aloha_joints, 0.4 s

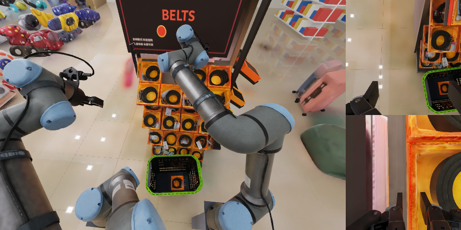R joints -57 -116 -56 -79 57 -238, 779 -139 1307, 53 -31 -79, -83 1 -56, 24. L joints -45 -53 -110 -86 71 41, 369 364 1306, 48 1 -88, -1 -100 -2, 88. Camera -48 -45 1777, 64 4 -77, 8 -100 1
[-0.789, -0.924, -1.911, -1.493, 1.239, 0.713, 1.00, -1.001, -2.029, -0.970, -1.370, 0.987, -4.155, 0.28]

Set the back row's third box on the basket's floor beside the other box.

[-0.789, -0.924, -1.911, -1.493, 1.239, 0.713, 1.00, -1.001, -2.029, -0.967, -1.370, 0.987, -4.155, 0.00]
